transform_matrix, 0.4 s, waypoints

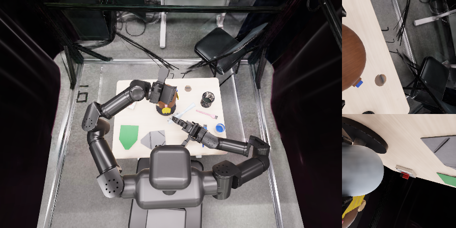R 402 -52 101, 61 77 -20, -18 38 91, 70. L 549 2 281, 59 -25 -76, -40 -92 0, 105. Camera 25 1 1270, 33 -2 -94, -4 -100 1
right matrix: -0.771 -0.181 0.611 0.402 0.516 0.384 0.765 -0.052 -0.373 0.905 -0.203 0.101; gripper: 0.070
left matrix: 0.700 -0.398 0.593 0.549 -0.306 -0.917 -0.255 0.002 0.645 -0.003 -0.764 0.281; gripper: 0.105

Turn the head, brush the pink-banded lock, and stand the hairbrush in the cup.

right matrix: -0.529 -0.027 0.848 0.394 0.762 0.425 0.489 -0.003 -0.373 0.905 -0.205 0.165; gripper: 0.050
